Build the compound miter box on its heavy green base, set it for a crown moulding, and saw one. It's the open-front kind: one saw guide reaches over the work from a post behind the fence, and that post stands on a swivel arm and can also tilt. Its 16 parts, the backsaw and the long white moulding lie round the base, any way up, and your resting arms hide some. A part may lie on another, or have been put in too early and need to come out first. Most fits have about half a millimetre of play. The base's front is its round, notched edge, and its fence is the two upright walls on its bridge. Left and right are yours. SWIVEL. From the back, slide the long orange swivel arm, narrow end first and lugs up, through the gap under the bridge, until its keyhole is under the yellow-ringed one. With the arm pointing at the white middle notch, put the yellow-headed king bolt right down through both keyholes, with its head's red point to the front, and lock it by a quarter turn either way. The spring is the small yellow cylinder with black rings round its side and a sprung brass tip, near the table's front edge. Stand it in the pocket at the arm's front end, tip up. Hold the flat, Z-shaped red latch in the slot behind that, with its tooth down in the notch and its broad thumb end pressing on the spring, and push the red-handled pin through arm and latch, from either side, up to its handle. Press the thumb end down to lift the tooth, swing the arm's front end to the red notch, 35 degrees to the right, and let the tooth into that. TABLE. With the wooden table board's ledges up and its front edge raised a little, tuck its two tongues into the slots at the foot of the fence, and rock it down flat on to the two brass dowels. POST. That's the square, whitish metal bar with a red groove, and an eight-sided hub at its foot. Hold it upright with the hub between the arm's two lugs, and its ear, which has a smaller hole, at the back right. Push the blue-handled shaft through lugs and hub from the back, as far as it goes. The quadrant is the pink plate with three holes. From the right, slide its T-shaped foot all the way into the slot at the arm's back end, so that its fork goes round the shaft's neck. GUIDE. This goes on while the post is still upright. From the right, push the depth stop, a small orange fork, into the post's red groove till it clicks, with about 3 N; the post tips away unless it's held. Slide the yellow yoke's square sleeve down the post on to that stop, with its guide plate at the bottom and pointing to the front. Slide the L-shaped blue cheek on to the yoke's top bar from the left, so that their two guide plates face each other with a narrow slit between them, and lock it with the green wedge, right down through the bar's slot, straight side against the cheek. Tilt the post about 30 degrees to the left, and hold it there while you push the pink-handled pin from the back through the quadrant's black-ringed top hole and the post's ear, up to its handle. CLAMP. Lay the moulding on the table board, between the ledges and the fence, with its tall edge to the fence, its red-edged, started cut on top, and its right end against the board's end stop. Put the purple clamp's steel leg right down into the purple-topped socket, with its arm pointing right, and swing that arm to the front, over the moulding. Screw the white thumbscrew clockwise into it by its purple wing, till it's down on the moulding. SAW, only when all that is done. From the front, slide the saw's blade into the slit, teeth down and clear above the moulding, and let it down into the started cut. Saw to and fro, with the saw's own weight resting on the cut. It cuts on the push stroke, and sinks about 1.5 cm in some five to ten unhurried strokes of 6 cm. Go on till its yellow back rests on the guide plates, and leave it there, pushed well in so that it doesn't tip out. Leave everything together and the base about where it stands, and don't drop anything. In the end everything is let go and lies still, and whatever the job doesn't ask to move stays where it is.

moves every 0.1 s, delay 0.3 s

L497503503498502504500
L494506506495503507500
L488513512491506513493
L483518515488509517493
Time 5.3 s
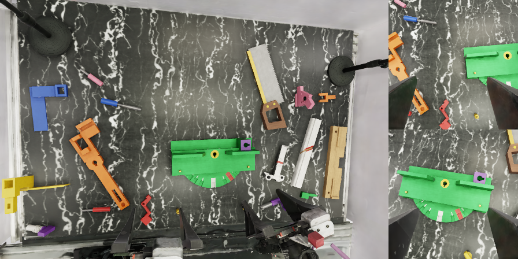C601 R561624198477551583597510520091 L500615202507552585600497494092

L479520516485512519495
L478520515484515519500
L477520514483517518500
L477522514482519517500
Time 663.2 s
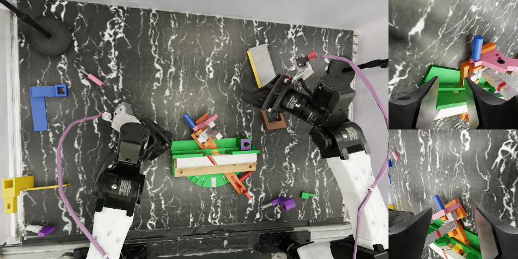C601 R565652261448567552575566491057 L506665236533583545565446553033

R541538509484529485500
R542538507484529484500
R545539505485529484500
R546537503486529483500
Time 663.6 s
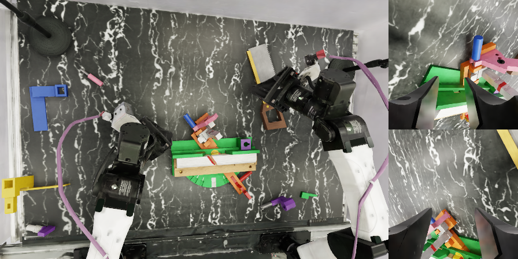C601 R574657266466577554576556467057 L506665236533583545565446553033

R548536501487529482500
R549535499488529482500
R549533498488529481500
R549532496489528481500
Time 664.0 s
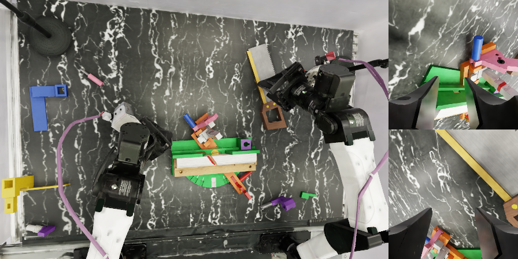C601 R584661268488585552572543445057 L506665236533583545565446553033

R549531495490527481500
R551531492491526480500
R552529491491526479500
R553526491492526478500
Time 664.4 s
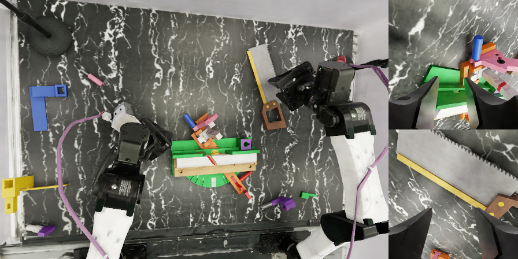C601 R594665270510588547562531428057 L506665236533583545565446553033

R554524490493526477500
R555523486493526476500
R557522484494526474500
R558520484495526473500
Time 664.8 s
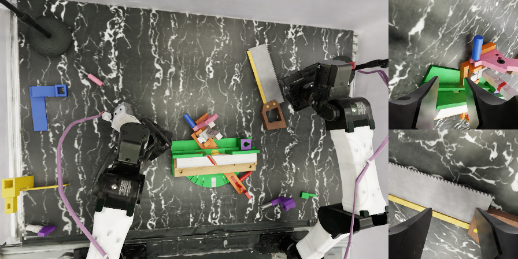C601 R605668270530587539549521415057 L506665236533583545565446553033

R558517483496525472500
R556514483496523472500
R552512483497521472500
R545510484497517475500
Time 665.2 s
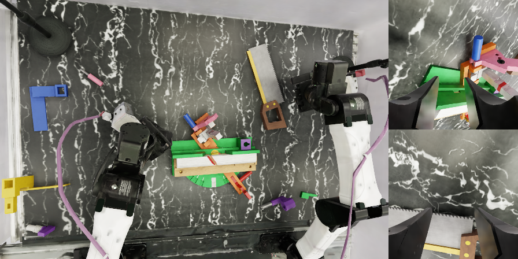C601 R617671268552581529533512406057 L506665236533583545565446553033

R540509484497515477500
R535507485496512479500
R531507486496511480500
R528507486496509482500
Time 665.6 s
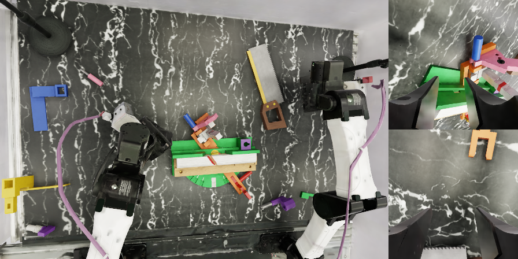C601 R627672267568571521520509402057 L506665236533583545565446553033

R524508486495508484500
R523508486495507485500
R523509486495506484500
R523509487495506484500
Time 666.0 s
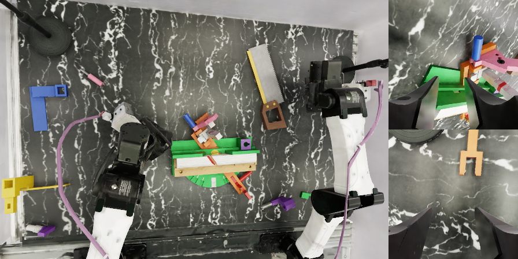C601 R632671266575564517514509401057 L506665236533583545565446553033

R521510487494506485500
R518510488494505487500
R515511488494504488500
R514510487493503489500
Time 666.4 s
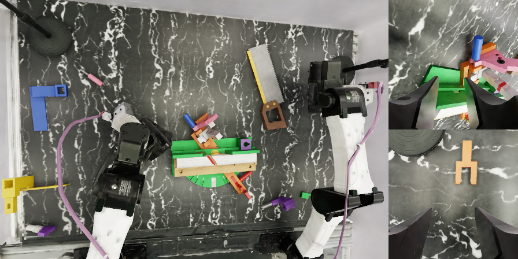C601 R635671266579560514510510401057 L506665236533583545565446553033

R513509488494502490500
R512510488493502490500
R511510489494502491500
R509504493496502493500
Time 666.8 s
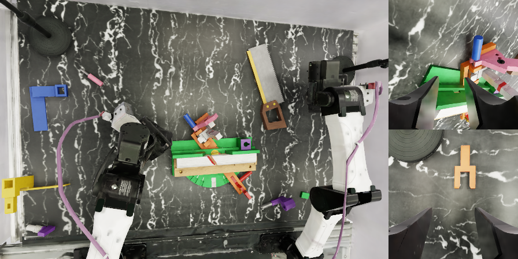C601 R636671265581558513509510401057 L506665236533583545565446553033

R506501495498501495500
R504500497498500497500
R502499499
R500498501
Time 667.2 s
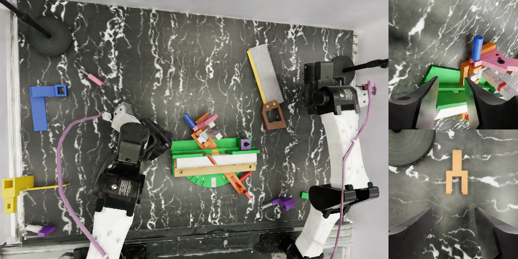C601 R638674263584553509508503400057 L506665236533583545565446553033

R499498501
R499498501
R499499501
R499498501
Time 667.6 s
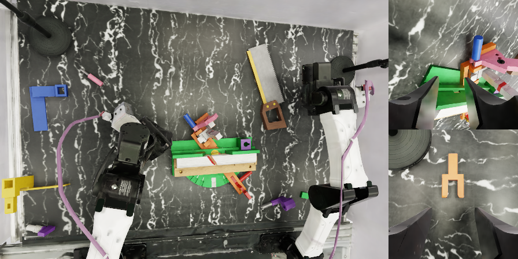C601 R639674262585552508508502400057 L506665236533583545565446553033

R499498501
R499498502
R499498502
R499498502
R506502502501500500500
R512505503502500499500
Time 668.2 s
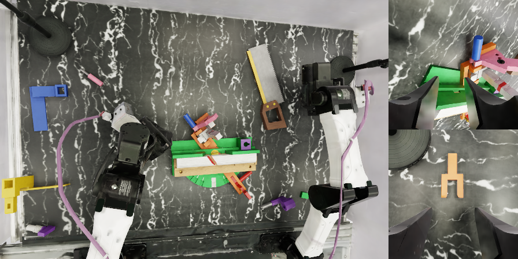C601 R639674262585552508508502400057 L506665236533583545565446553033

R513505502
R514500505503500499500
R511491509506500499500
R509491509505500500500
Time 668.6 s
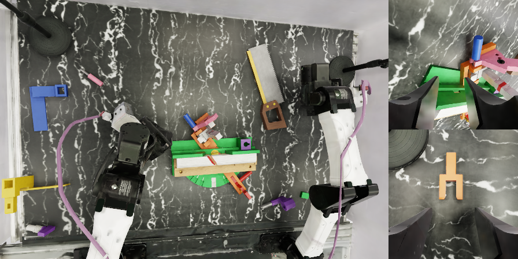C601 R641680260585552506508498400057 L506665236533583545565446553033

R506491506504500500500
R506492505503500500500
R506494505503499500500
R506495504
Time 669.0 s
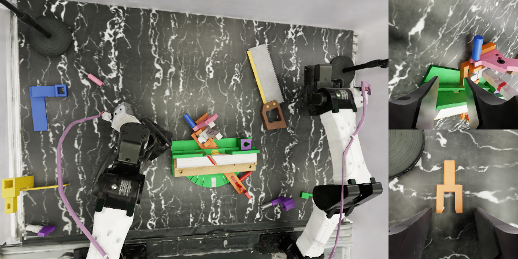C601 R645680262586551507507501400057 L506665236533583545565446553033

R507496504
R506497504
R504497504
R502497503
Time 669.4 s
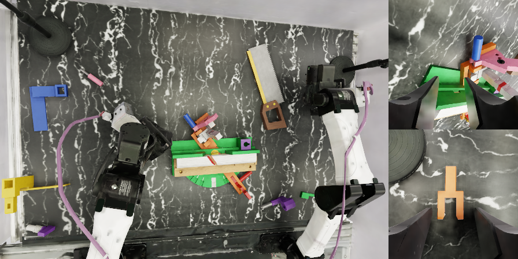C601 R647680262586550507508501400057 L506665236533583545565446553033

R500497502
R499497502
R499497502
R499497502
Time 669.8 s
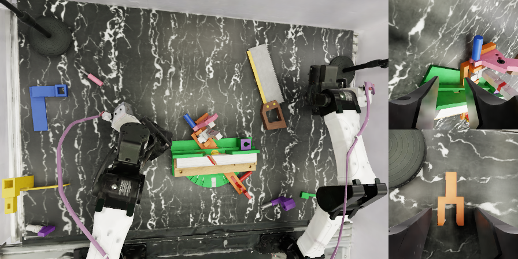C601 R648680262586550508508501400057 L506665236533583545565446553033

R499497502
R499497501
R498497501
R498497501
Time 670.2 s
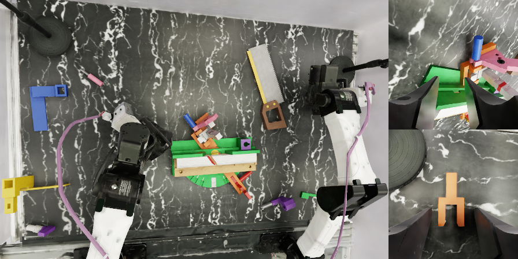C601 R648680263586550508508501400057 L506665236533583545565446553033

R498498501
R499498501
R499498501
R500498501
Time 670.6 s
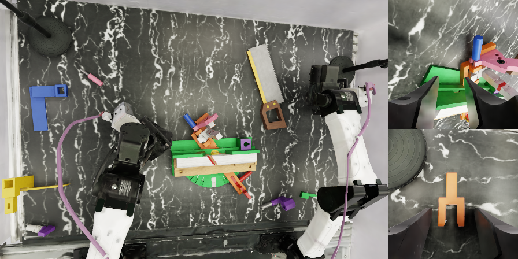C601 R648680263586551508508502400057 L506665236533583545565446553033

R500498501
R500498501
R500498501501501500460
R500498501501501500460
R500498501501500500460
R500499501500500500470
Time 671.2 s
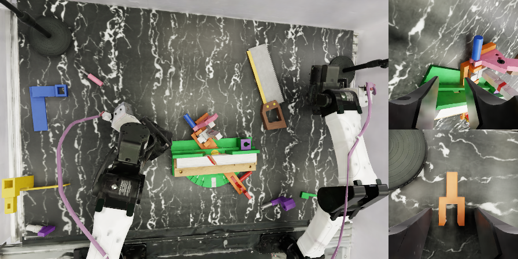C601 R648680263586551508508502400047 L506665236533583545565446553033

R500500500500500500470
R500500500500500500470
hold
hold
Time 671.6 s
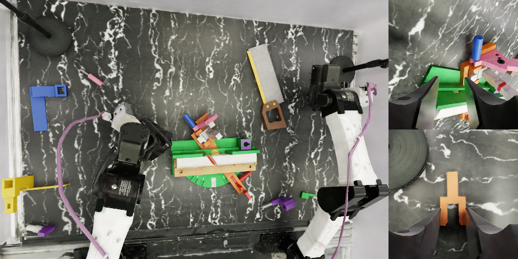C601 R648679263586551508508503400031 L506665236533583545565446553033

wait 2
R493488502500498500490
R487475504501497500490
R471458507504492501490
R458447508505488501490
R442443506505484502490
R433446504504481502490
R431457498501480501490
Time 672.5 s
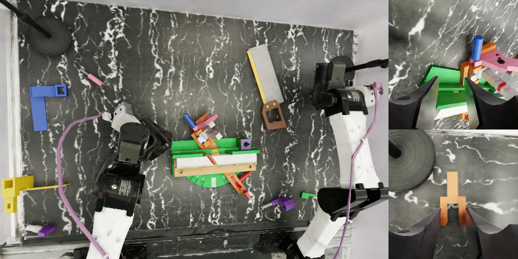C601 R645671265585551513510509401031 L506665236533583545565446553033

R434467494499479501490
R435473490498479500490
R434474489499478500490
R439476490500480500490
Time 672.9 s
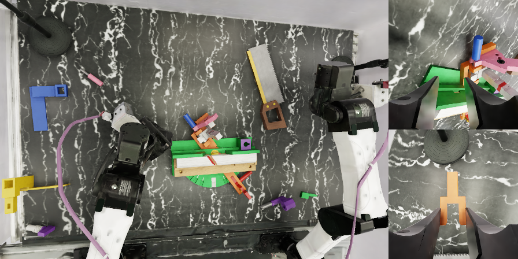C601 R624650267580550533528518406031 L506665236533583545565446553033

R445481490500481500490
R451485491500483500490
R466495494498487500490
R465496493498487499490
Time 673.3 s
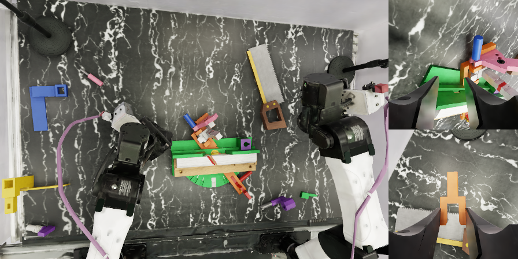C601 R606640264571550549546520413031 L506665236533583545565446553033

R462496490498486499490
R455494486498484499490
R461494488499486499490
R460493487499486499490
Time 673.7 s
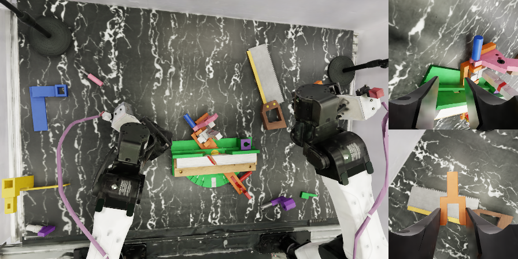C601 R597636261565550557555520419031 L506665236533583545565446553033

R461496486499486498490
R457498483498484498490
R462501486498486498490
R461499484498485498490
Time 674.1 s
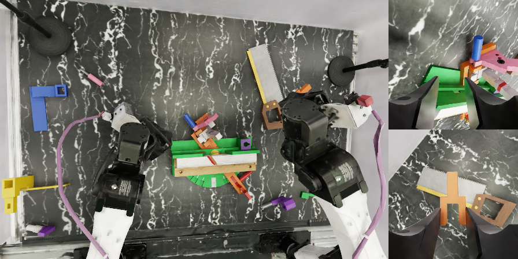C601 R586631257558550565565521427031 L506665236533583545565446553033

R462499483498485498490
R459500479497483497490
R462501482498485498490
R461502481498485497490
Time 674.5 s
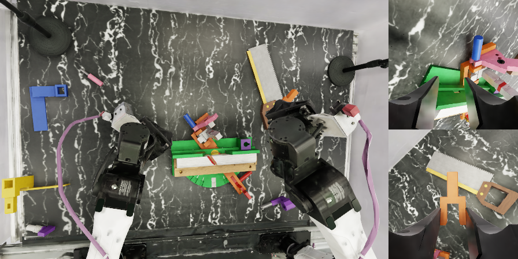C601 R575628252549550571574519435031 L506665236533583545565446553033

R462504479498485497490
R459506476497483496490
R464507479497485497490
R464506478498484497490
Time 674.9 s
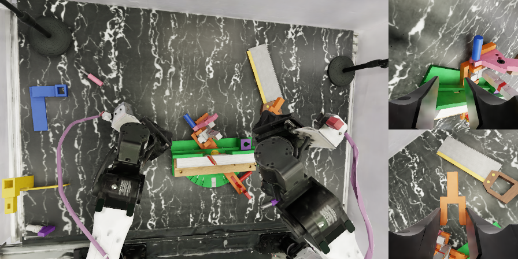C601 R565626246540550577582517446031 L506665236533583545565446553033

R465507476498484497490
R461509472498482496490
R464508477499485497490
R464509476499484497490
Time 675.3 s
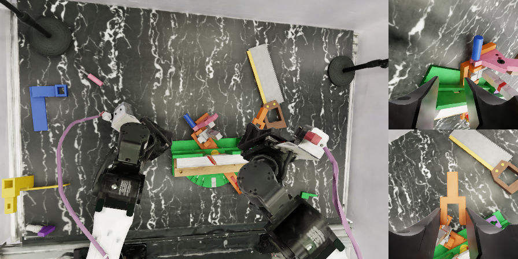C601 R556626238531551580589514457031 L506665236533583545565446553033

R466512475499484496490
R463514470499482496490
R467512475499484497490
R467513474500484498490
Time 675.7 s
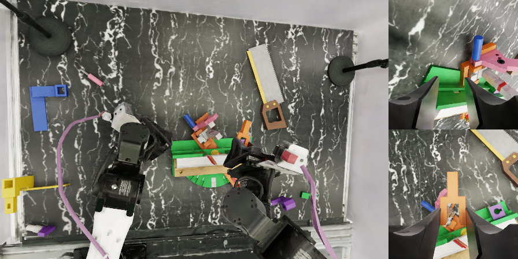C601 R547626230520551583595511470031 L506665236533583545565446553033

R468515473500484498490
R466518467500482497490
R468515472500484497490
R469516472501484498490
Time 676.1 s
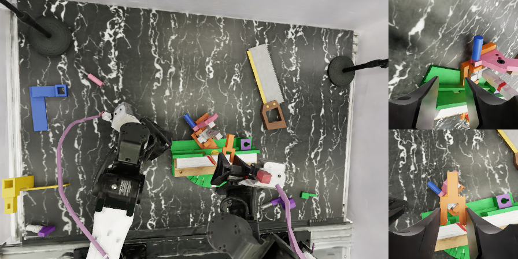C601 R539628222510552585598508483031 L506665236533583545565446553033

R471519472501484498490
R471524466501483498490
R472519471501485499490
R473521471501485500490
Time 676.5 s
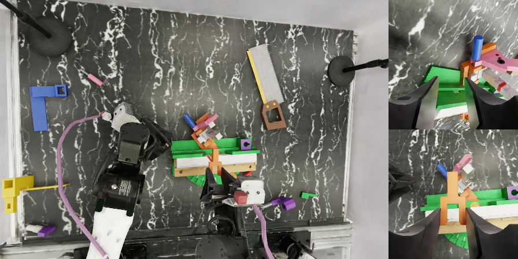C601 R533632213499552585600505497031 L506665236533583545565446553033

R476524471502485500490
R477529466502483499490
R477524470502485500490
R477525471502485501490
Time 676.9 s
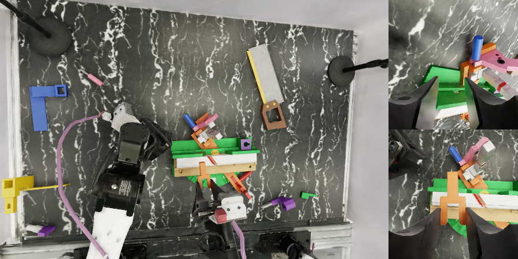C601 R527637204489552585599503510031 L506665236533583545565446553033

R479527472502486502490
R482533468502485501490
R482527473502487501490
R484529474502487502490
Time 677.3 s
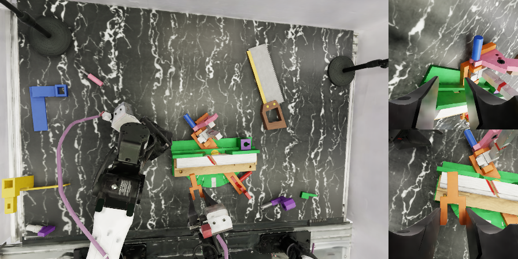C601 R524644194479552583597502523031 L506665236533583545565446553033

R486531476503487503490
R489539472503487502490
R488532476502488502490
R487529480502490503490
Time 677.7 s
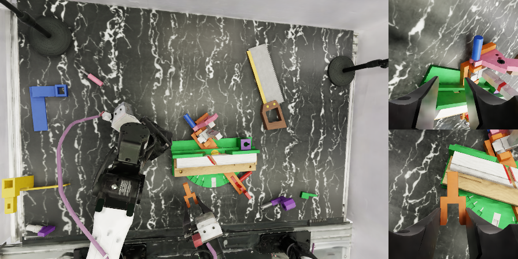C601 R522653187471552581594500534031 L506665236533583545565446553033

R489527486502492504490
R492531487502493503490
R494532486501493501490
R493528488501494501490
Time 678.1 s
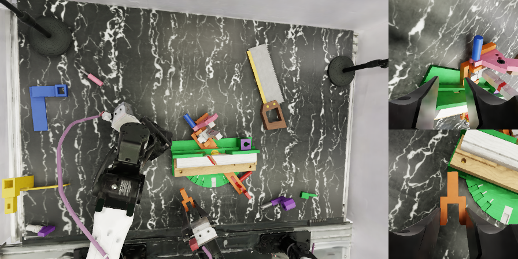C601 R521661181464550579591501541031 L506665236533583545565446553033

R493527490501494500490
R495528492500495499490
R496528493500496498490
R497527493500496498490
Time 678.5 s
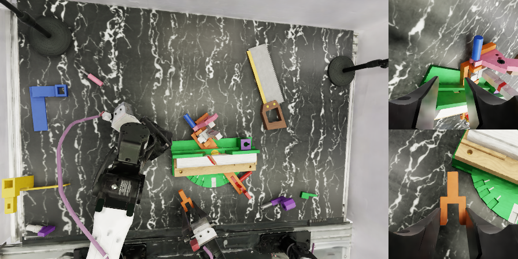C601 R521665179461548578590502544031 L506665236533583545565446553033

R498527493500496498490
R499528492500496497490
R498526492500496497490
R498523493500496497490
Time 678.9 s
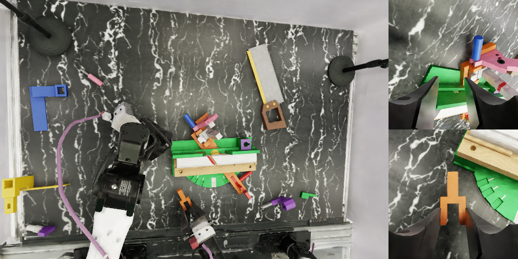C601 R521668178460548578590503544031 L506665236533583545565446553033

R498521493500496497490
R499519493500496497490
R499519493500496497490
R500519493499497497490
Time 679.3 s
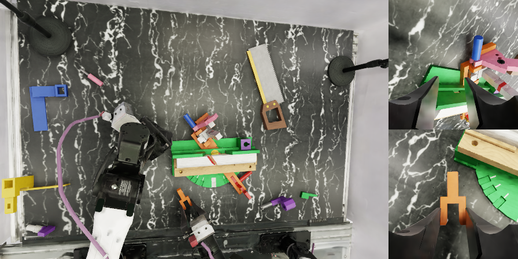C601 R521670178459548578589503545031 L506665236533583545565446553033

R500519493499497497490
R500517494499497497490
R499511496500498498490
R498503499
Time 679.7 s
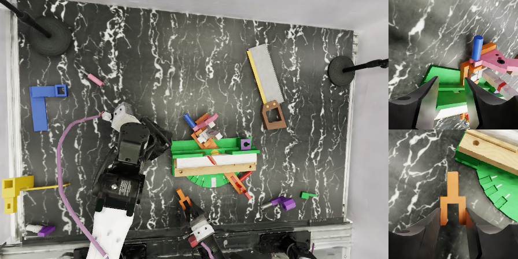C601 R521672177459548577589502546031 L506665236533583545565446553033

R498498500
R499497501
hold
hold
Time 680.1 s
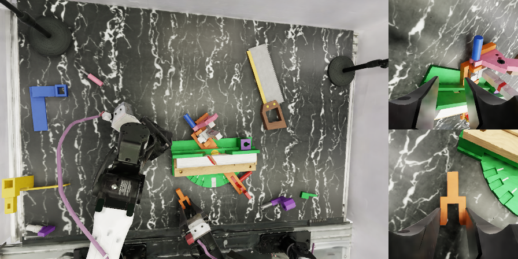C601 R521675176458549576588501548031 L506665236533583545565446553033

hold
R500503501
R500506501499500500490
R500509500
R501512500
R502511500
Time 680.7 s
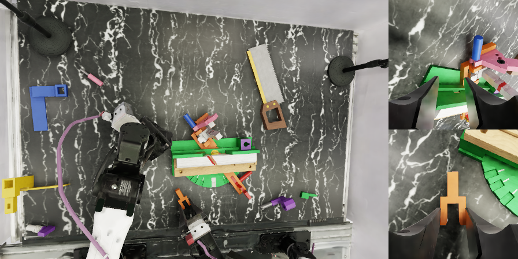C601 R520675176458549576588501548031 L506665236533583545565446553033

R502511501498500499490
R501511501
R500510501
R501509501
